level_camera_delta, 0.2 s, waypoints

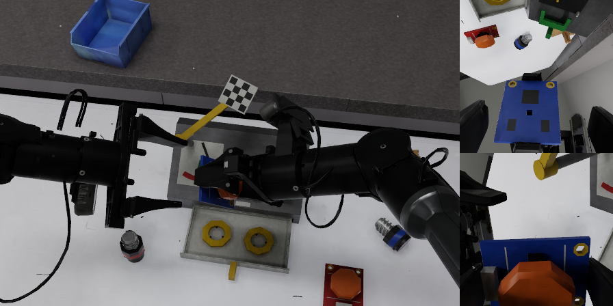R -11 561 354, -82 52 23, 57 78 26, 72. L -75 555 363, 88 46 13, 6 -38 92, 76. Camera 758, 0 81 58, 100 0 0

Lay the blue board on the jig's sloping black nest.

R509509489505492486459 L462492505510494509501
